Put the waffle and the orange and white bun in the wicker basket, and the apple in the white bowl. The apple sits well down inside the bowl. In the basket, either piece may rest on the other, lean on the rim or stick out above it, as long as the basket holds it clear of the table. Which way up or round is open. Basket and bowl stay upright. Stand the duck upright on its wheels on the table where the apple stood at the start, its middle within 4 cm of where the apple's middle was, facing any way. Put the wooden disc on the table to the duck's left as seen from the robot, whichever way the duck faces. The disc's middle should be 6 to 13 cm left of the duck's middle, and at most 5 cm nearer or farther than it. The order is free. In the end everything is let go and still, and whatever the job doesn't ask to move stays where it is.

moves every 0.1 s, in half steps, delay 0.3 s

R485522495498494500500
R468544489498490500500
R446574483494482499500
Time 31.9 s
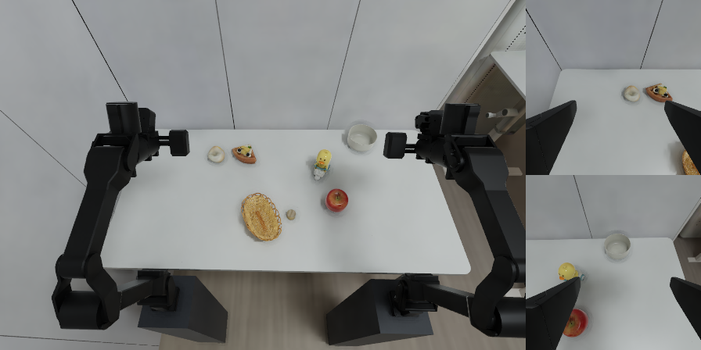C557 R593647374501566575600502497086 L429645379503562578600500497086

R435592480492478498500
R427602477490474498500
R427604477488474498500
R427604479489474496500
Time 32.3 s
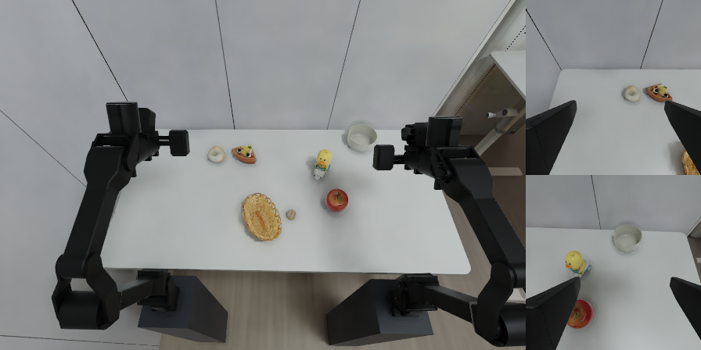C557 R586658371495568573600502506086 L429645379503562578600500497086

R429604479491474496500
R434602482491476496500
R440598485493478496500
R455580491495484497500
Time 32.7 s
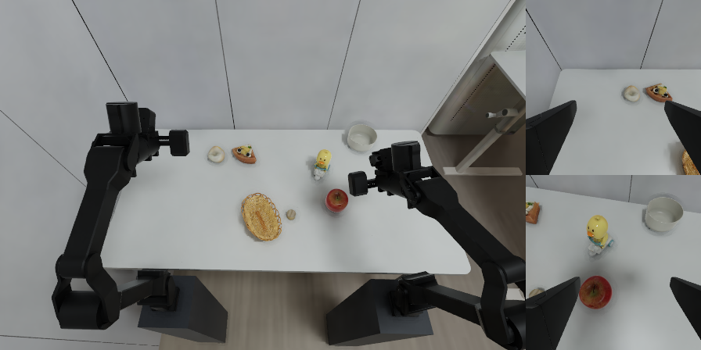C557 R572679366484574566597501523086 L429645380503562578600500497086

R470564496496490497500
R486534499
R496510501
hold
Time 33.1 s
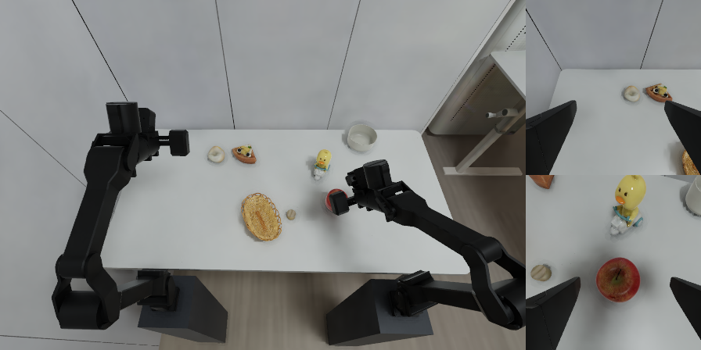C557 R561697363477577559593500536086 L429645380503562578600500497086

hold
hold
hold
R496528509
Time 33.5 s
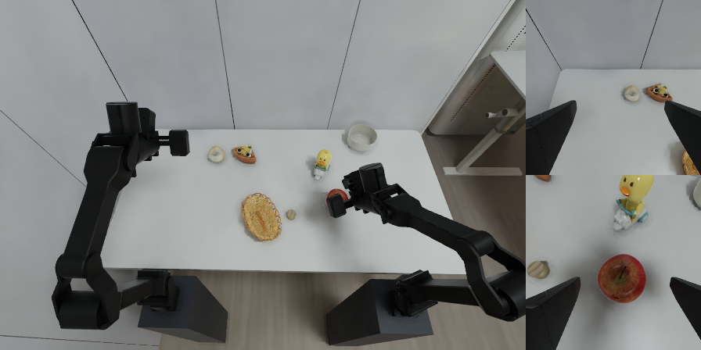C557 R560700363477577559593500537086 L429645380503562578600500497086

R494556517
R492570521
R491570523
R492558519
R495546513
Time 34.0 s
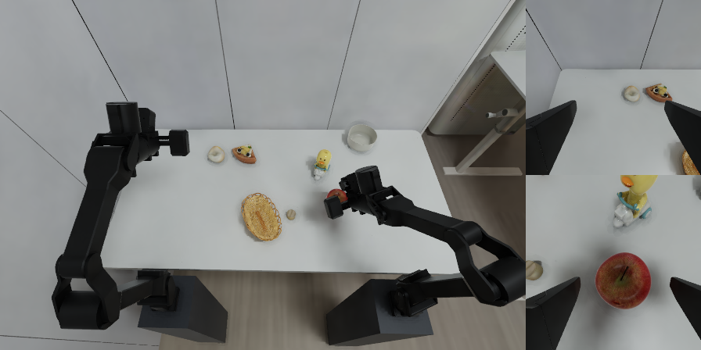C557 R560707366477577559593500537086 L429645380503562578600500497086

R498524508500500500460
R500508502500500502460
R500502500500500500470
R500502498500500500474
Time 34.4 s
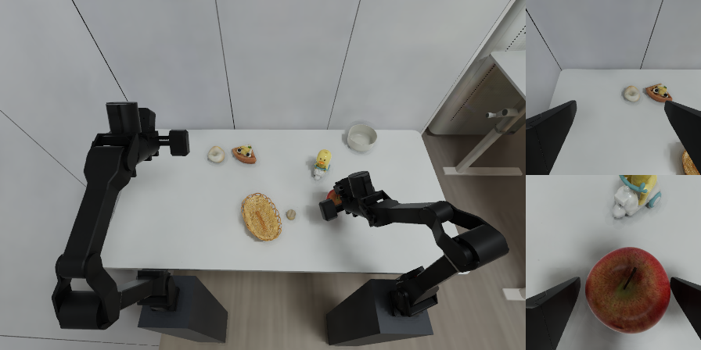C557 R558717369477577559593500537080 L429645380503562578600500497086

R500502498500500500475
R498502498500500500475
hold
hold
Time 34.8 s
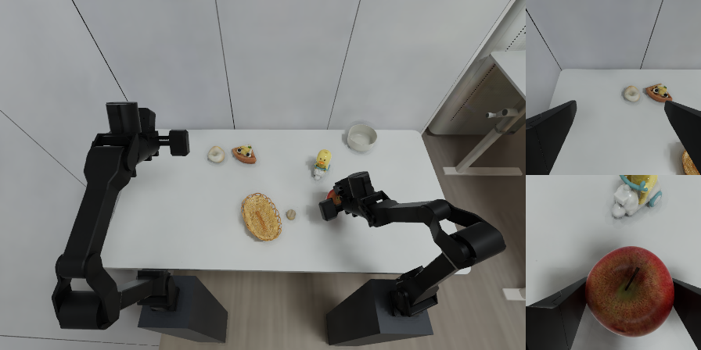C557 R558718369477577559593500537068 L429645380503562578600500497086

hold
hold
R504480501
R507456504500502500490
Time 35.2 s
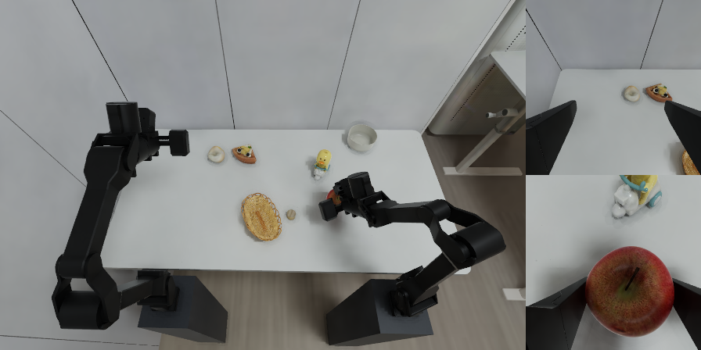C557 R558718369477577559593500537067 L429645380503562578600500497086

R526440544502512500490
R542438582502520500490
R555444607502524500490
R560452615502524500490
R559458618502522500490
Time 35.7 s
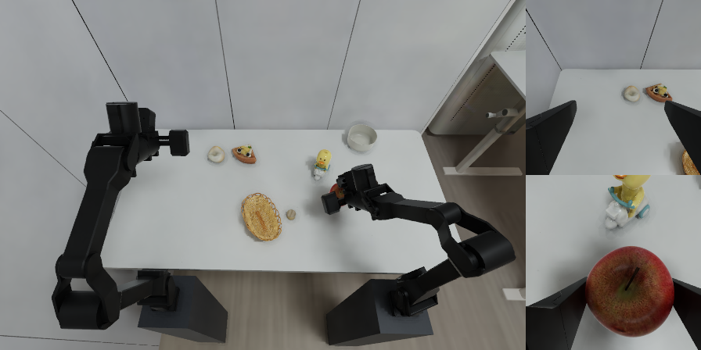C557 R561710374479577560595500532067 L429645379503562578600500497086

R559462618502520500490
R559468618502518500490
R561468621502516500490
R560472623502516500490
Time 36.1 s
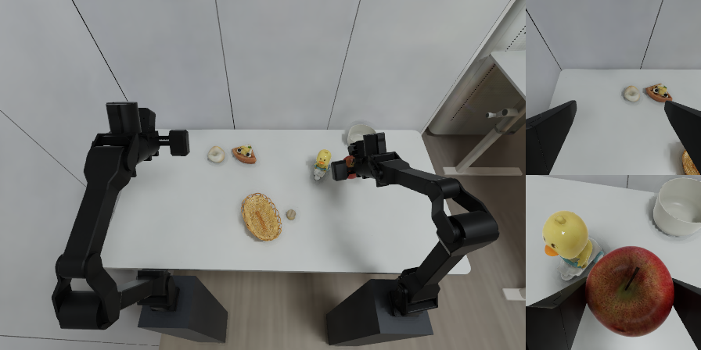C557 R573702397489577563599500517067 L429645379503562578600500497086

R563474621502514500490
R558480614502512500490
R553488609502512500490
R540504582502508500490
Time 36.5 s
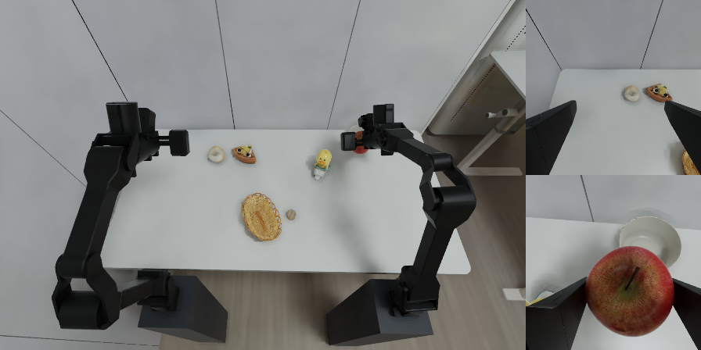C557 R585698421496577564600500506067 L429645379503562578600500497086

R527518557502506498490
R515514528
R504502509
R502494502
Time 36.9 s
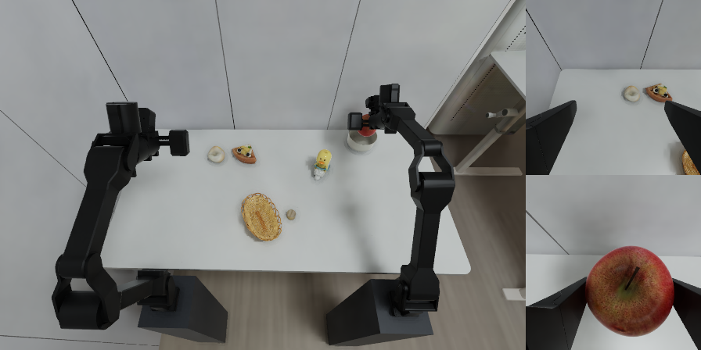C557 R594698439500577564600500499067 L429645379503562578600500497086

R502496502
R502496502
R502494502
R502496500
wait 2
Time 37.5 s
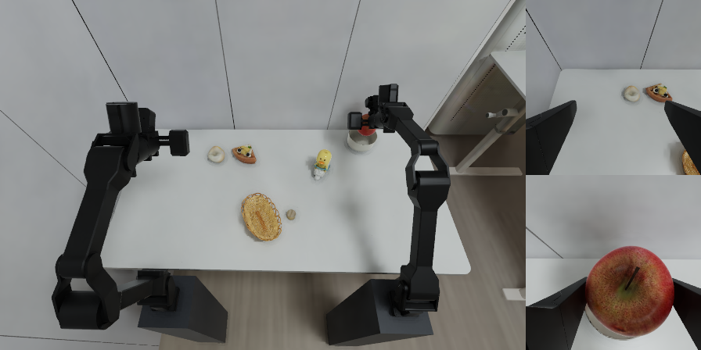C557 R595700441501577564600500498067 L429645379503562578600500497086

hold
hold
hold
R500528502
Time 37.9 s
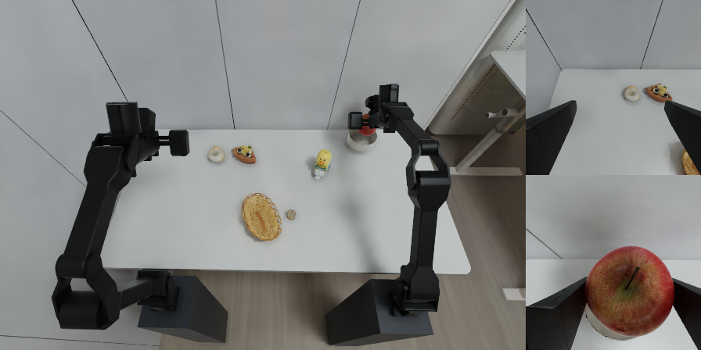C557 R595700441501577564600500498067 L429645379503562578600500497086

R500556502
R500568502
R500564500
R500546502
R500536500
R500518502500500502517
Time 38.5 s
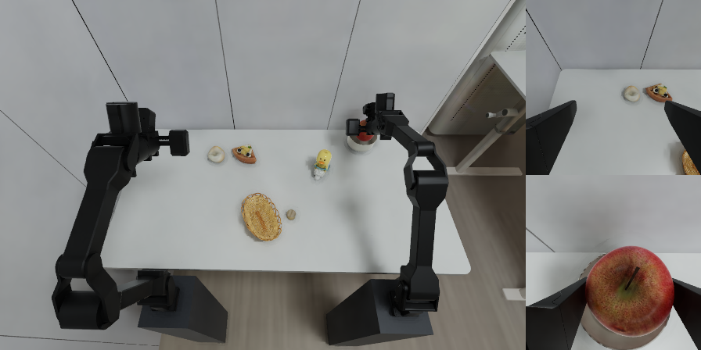C557 R595711441501577564600500498067 L429645379503562578600500497086

R500506500500500502517
R502502500500500500515
hold
hold
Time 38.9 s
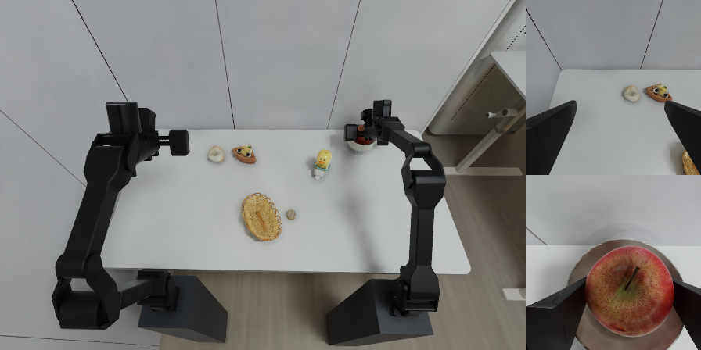C557 R595715441501577564600500498076 L429644380503562578600500497086

hold
hold
hold
hold
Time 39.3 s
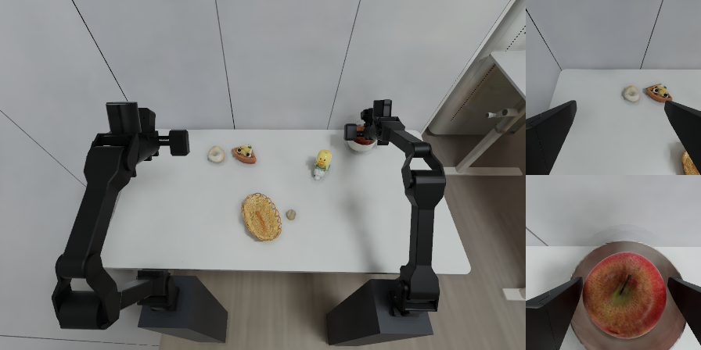C557 R595715442501577564600500498082 L429644380503562578600500497086

R500476490 L518518514498502500500
R501450478 L533534527496502499500
R496416450 L554560544493500496500
R499400426504500501500 L566572557489496496500
R499398406506500501500 L577582563485492495500
R499404398508500500500 L575582562484486497500
R497406395510500500500 L575582562482482496500
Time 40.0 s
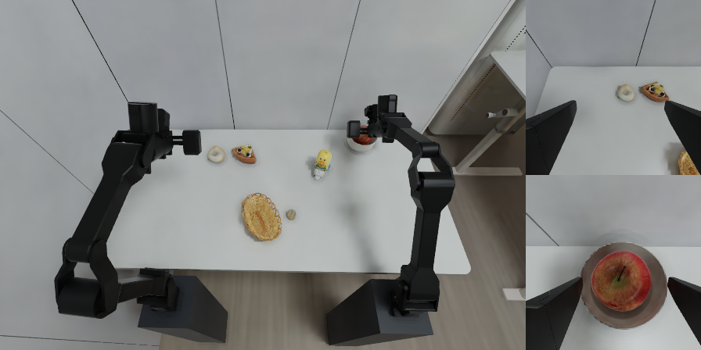C557 R595704435501576564600500498082 L437653386504565576600498496086

R497406395510500500500 L573582562482480496500
R497406395510500502500 L573582562480478496500
R495408395510500502500 L573582560480478498500
R498408393510502500500 L573582560482478498500
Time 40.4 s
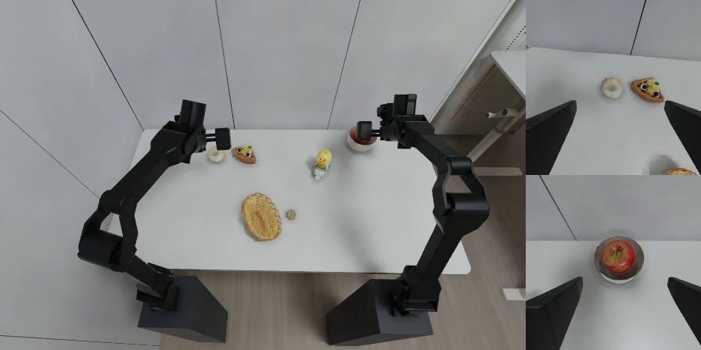C557 R595683416501572569600501498082 L452670398499574567600496506086

R498406393508502500500 L573584560484480499500
R497412395506500501500 L566582558486482499500
R497414397506500501500 L560578553488484500500
R499430418506500501500 L542562541492488498500
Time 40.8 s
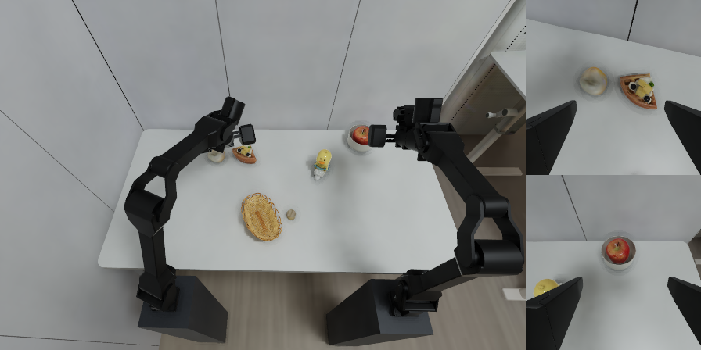C557 R594664395501568574600501498082 L467687410490582556598497521086

R497446436 L528554530494492499500
R499472467 L513530517
R500488488 L505508505
hold
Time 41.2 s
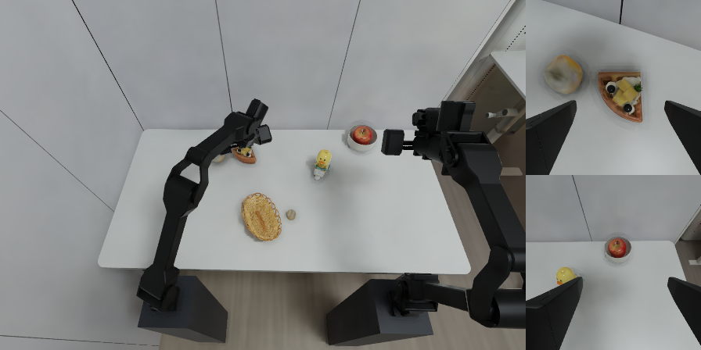C557 R594648377501565576600502498082 L477702419485586548595499531086

hold
hold
hold
L496522507
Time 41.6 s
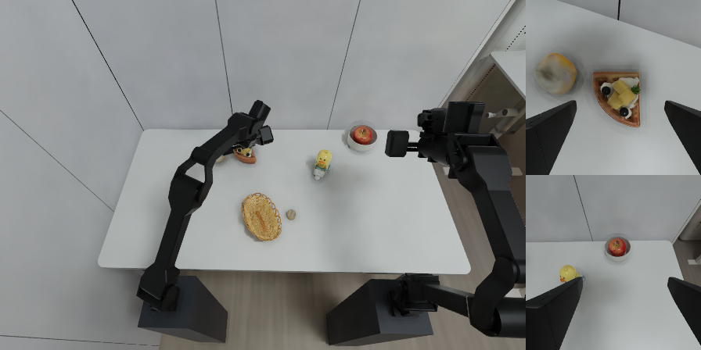C557 R594645374501565576600502497082 L478705420485587547595499532086

L493544515
L490560516
L493562515
L495560515
L497558514
L498544512
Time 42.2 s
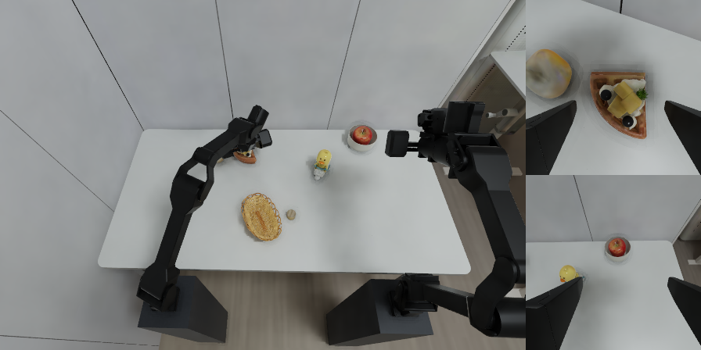C557 R594645374501565576600502497082 L477713423484587547594499533086

L496532509
L497518505500500500460
L498510502500500502460
L500504500500500502465
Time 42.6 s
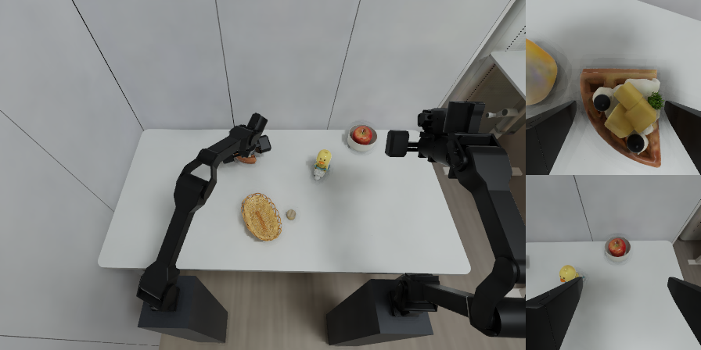C557 R594645374501565576600502497082 L476723425484587547595499533086

L500502500500500500474
L500502500500500500474
L500502500500500500474
hold
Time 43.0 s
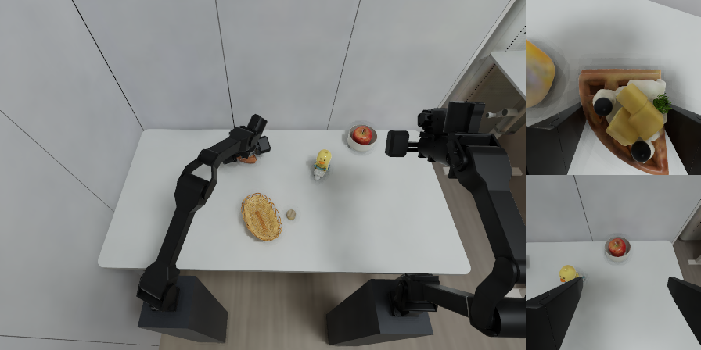C557 R594645374501565576600502497082 L476725426484586548594500533064

L502476490500504500490
L504452480500506500490
L517436438500524500490
L522432402500540500490
L528440375500556502490
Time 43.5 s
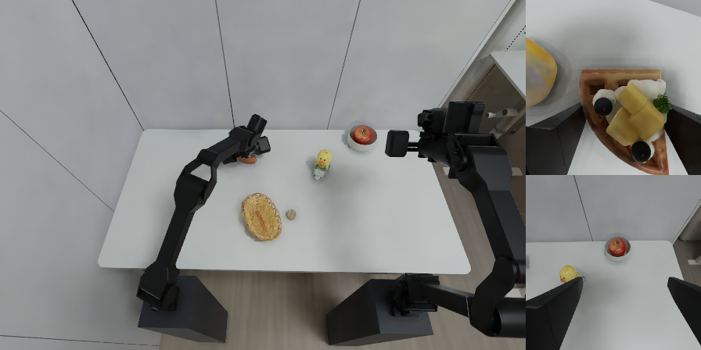C557 R594645374501565576600502497082 L476723424484587548595500532064

L528444373502560502490
L529454369502566502490
L530460365500570502490
L531468361500572502490
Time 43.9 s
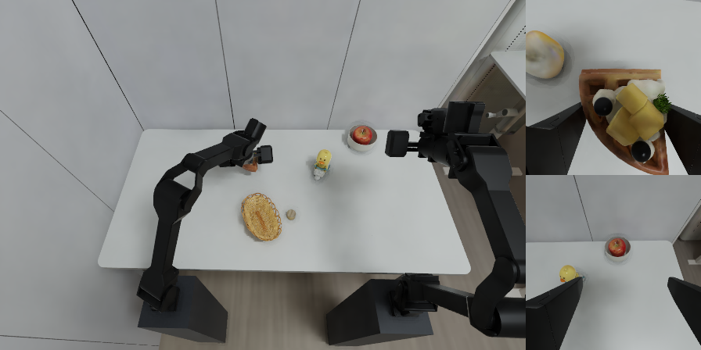C557 R594645374501565576600502497082 L481708402501587550600500498063

L531476361500572500490
L531494372500564500490
L526510383502556500490
L515532426502534500490
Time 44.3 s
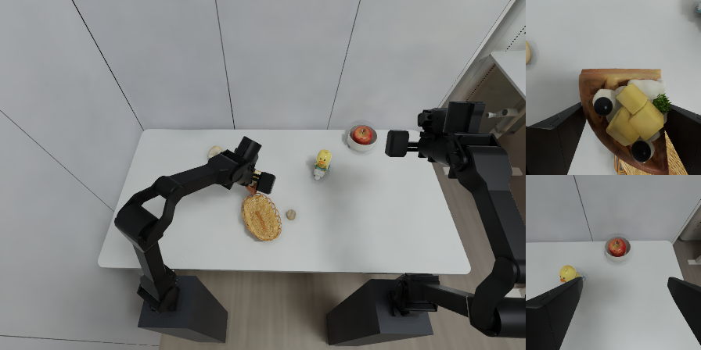C557 R594645374501564576600502497082 L486702378522587544590500456063

L508550463500520500490
L502532492500506500490
L498510498
hold
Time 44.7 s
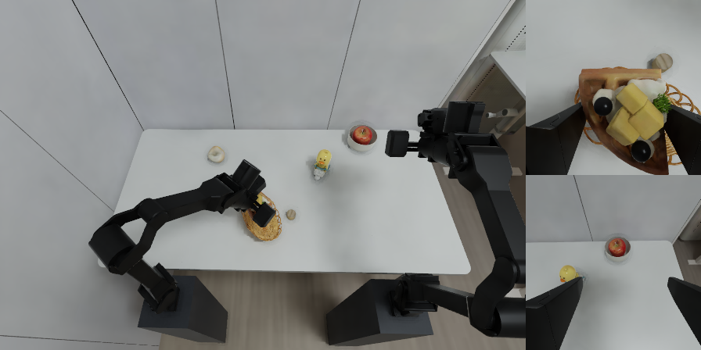C557 R594645374501564576600502497082 L491705359535587535571500429063

hold
hold
hold
hold
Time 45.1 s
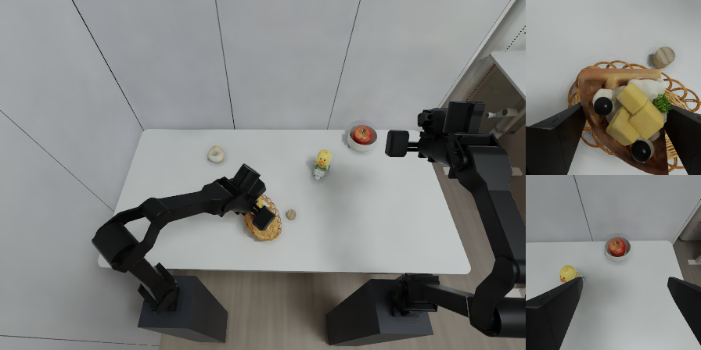C557 R594645374501564576600502498082 L491708358536587534570499428063

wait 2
L502520498
L506538499
L502546500
L500538500
L500528500
L502522502
L500512502500500500514
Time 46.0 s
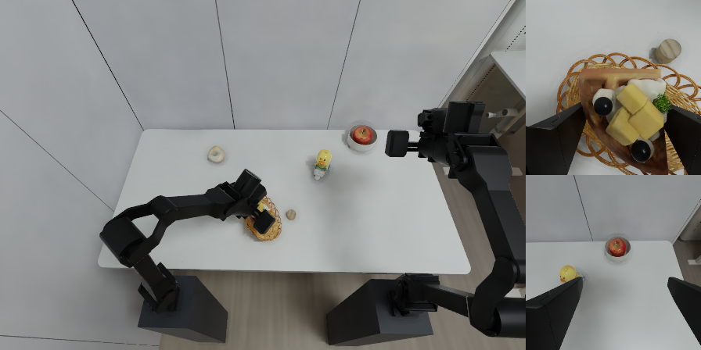C557 R594645374501564576600502498082 L491714358536587534569500428063

L500504502500500500514
L500502500500500500513
hold
hold
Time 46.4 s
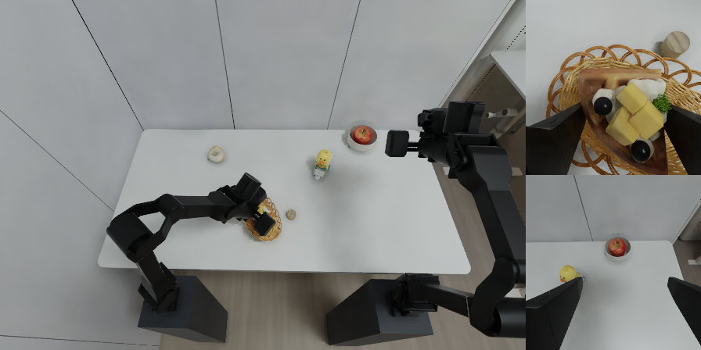C557 R594645374501565576600502498082 L491718358536587534569500428071

hold
hold
hold
L495478495
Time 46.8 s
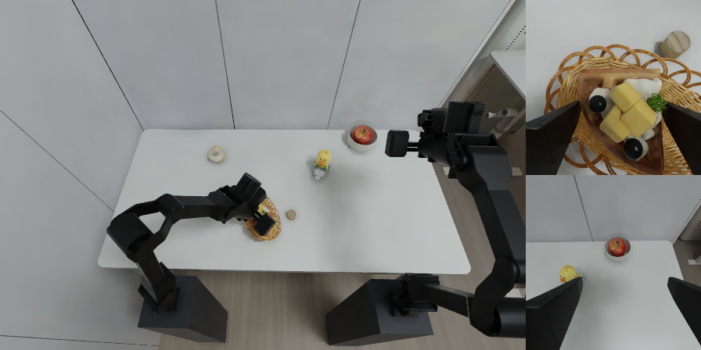C557 R594645374501565576600502498082 L491718358536587534569500428077

L492454490
L486426489500500500509
L482412490500498500509
L466424526498488502506
L451446561495476503500
L438470593495466505500
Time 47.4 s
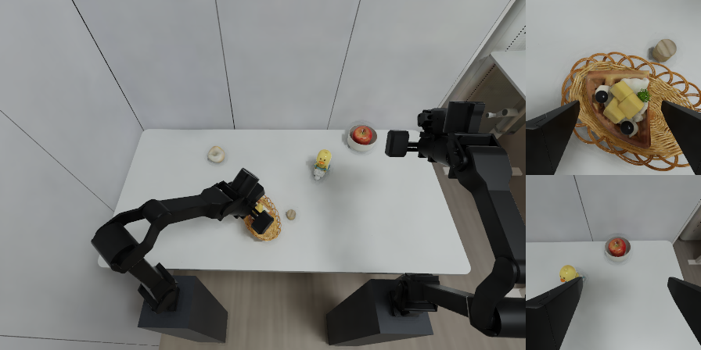C557 R594645374501565576600502498082 L489708356536587534570500428083

L435486607493464507500
L431498614491464506500
L431502614489466506500
L432510613487468505500
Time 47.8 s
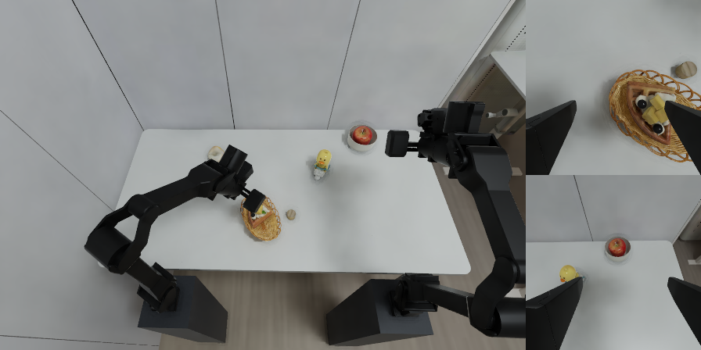C557 R594645374501565576600502498082 L479699370527589537581499441087

L434512613487470505500
L436516613489472506500
L436518611489474506500
L441524606489478504500
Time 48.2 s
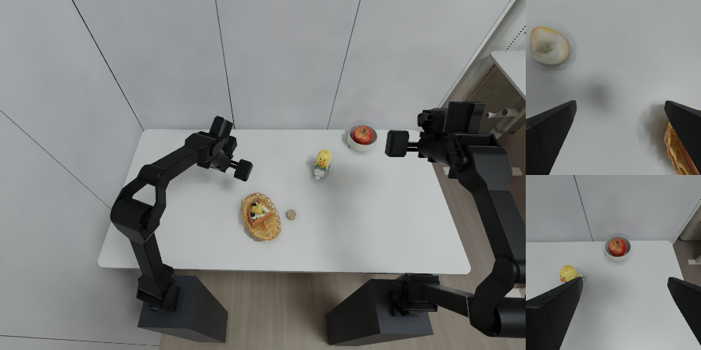C557 R594645374501565576600502498082 L466700392515593534592499462087

L444526601491480502500
L458530577494486501500
L472532556496492499500
L488520526
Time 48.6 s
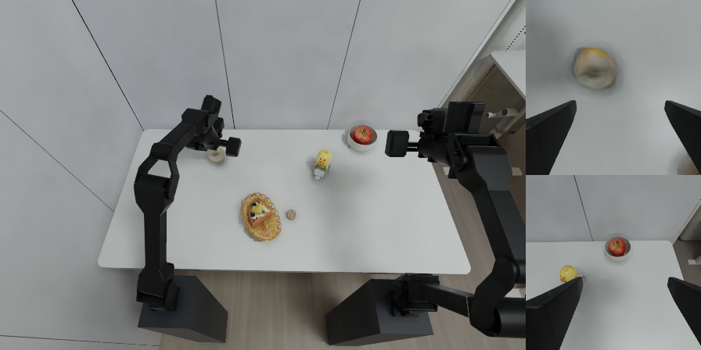C557 R594645374501565576600502498082 L454705414506596528598500478087

L494506509
hold
hold
hold
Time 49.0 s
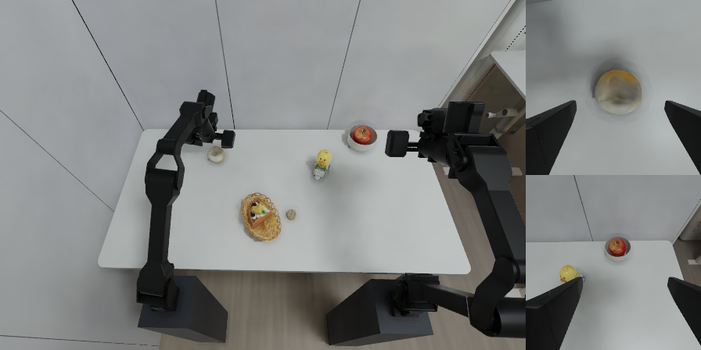C557 R594645374501565576600502498082 L448710424504597525599500484087

hold
L501524504
L502548509
L502564509
L502566509
L500552508
L501540506
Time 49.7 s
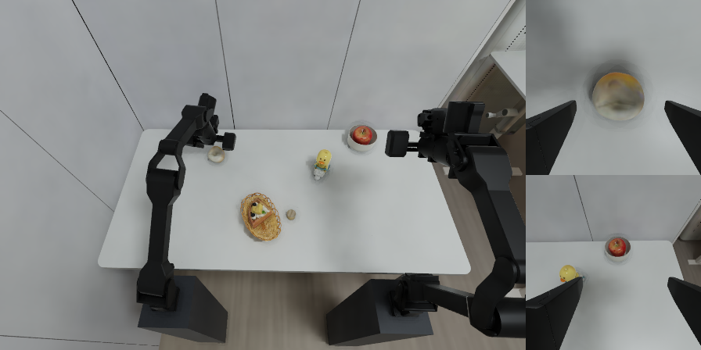C557 R594645374501565576600502498082 L449716424505597526599500484087

L502522502500498502460
L502508502502498500460
L500502502500500500462
L500500500500500500476
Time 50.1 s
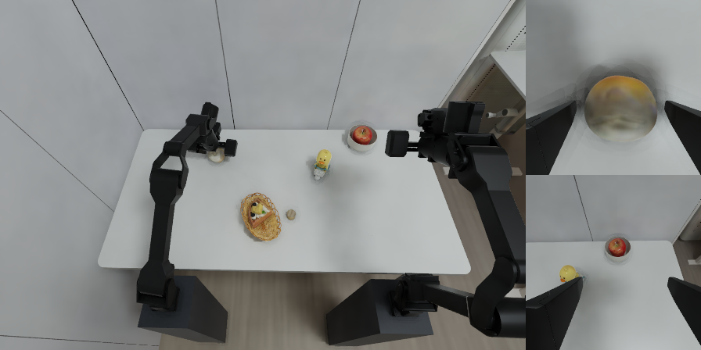C557 R594645374501565576600502498082 L449726426505597525599500484079

L502500502500500500476
L500500500500500500476
hold
hold
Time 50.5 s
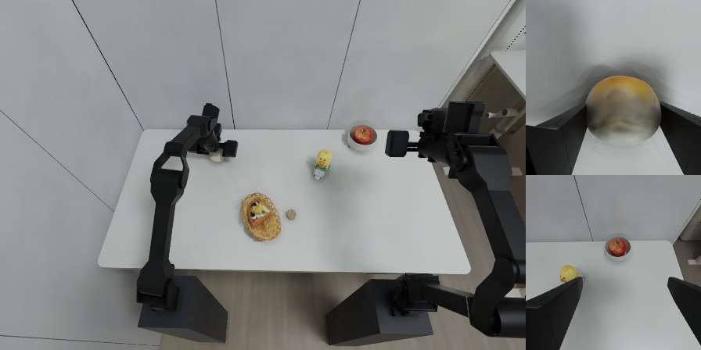C557 R594645374501565576600502498082 L449726426504597526599500484058

hold
hold
hold
hold
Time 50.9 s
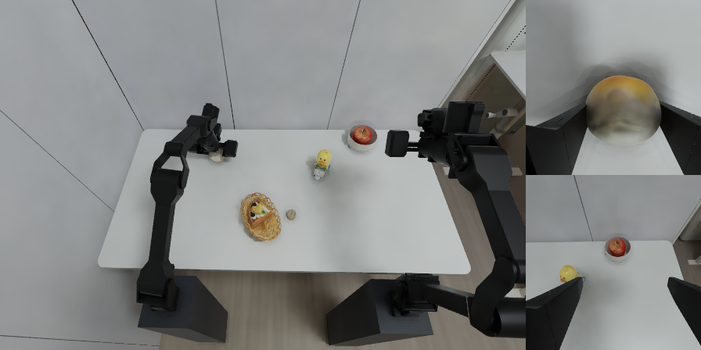C557 R594645374501565576600502498082 L449726426504597526599500484058

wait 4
L500476498
L501452494
L516432471
L532424445500498500490
L550438414
L558448400500496500490
L563460393
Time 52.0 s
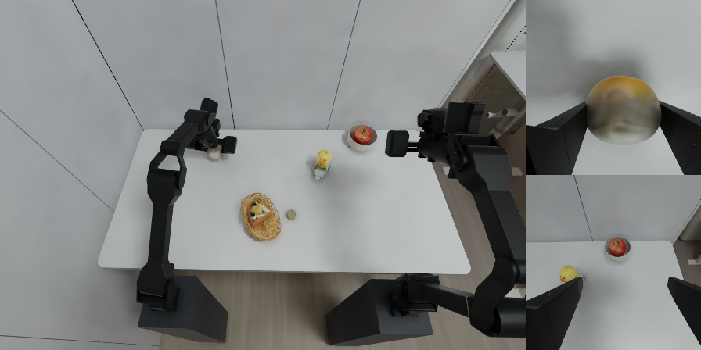C557 R594645374501565576600502498082 L451717422504597526599500484058

L565464391500496500490
L566468389
L568472387498498498490
L566474387
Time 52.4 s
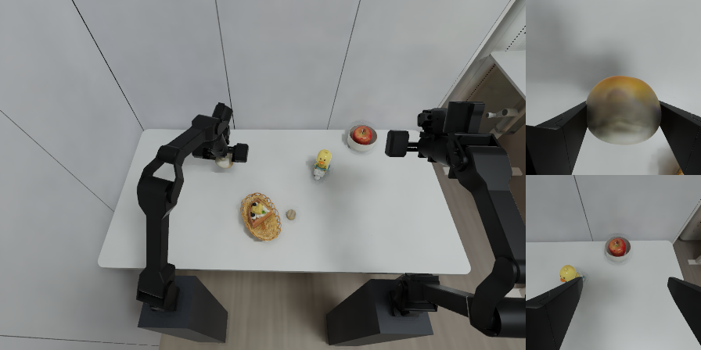C557 R594645374501565576600502498082 L462706402503597525599500486058

L566478387
L568482387500504500490
L566486387500506500490
L569492386500512500490
